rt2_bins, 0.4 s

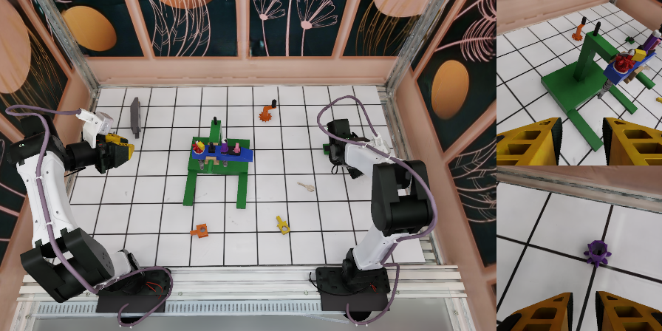R 345 -388 80, 27 -67 -69, -95 -31 -7, 17. L 281 290 283, 54 -70 -47, -68 -69 25, 29. Camera -167 -5 967, 49 -1 -87, -1 -100 1

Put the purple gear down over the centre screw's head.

0 128 119 122 130 131 120 209 128 128 128 128 128 128 175
